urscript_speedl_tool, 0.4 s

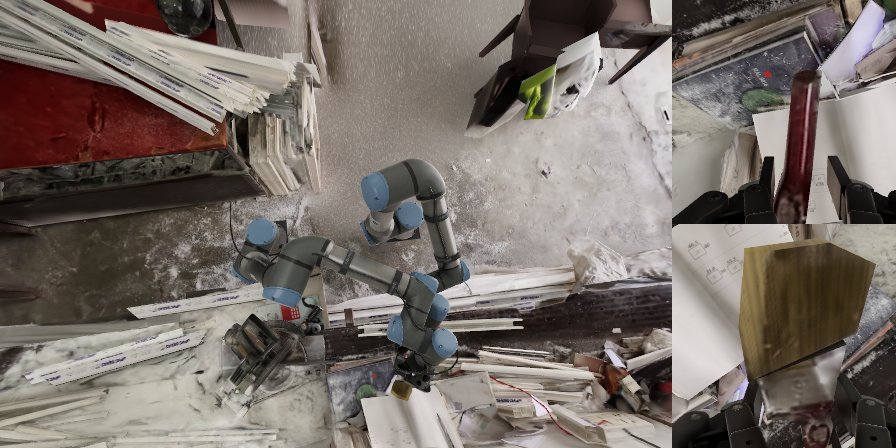R 243 1301 -301, -23 84 -49, -89 2 45, 52. L 254 1367 -256, -25 71 -66, 96 10 -26, 37. Camera 1638, 0 98 18, 100 0 0

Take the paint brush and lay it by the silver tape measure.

speedl(in_tool([0.000, -0.001, -0.001, 0.00, 0.00, 0.00]), a=5) # right
rq_move(222) # right
speedl(in_tool([0.000, 0.000, 0.000, -0.01, 0.00, 0.00]), a=5) # left
rq_move(74) # left
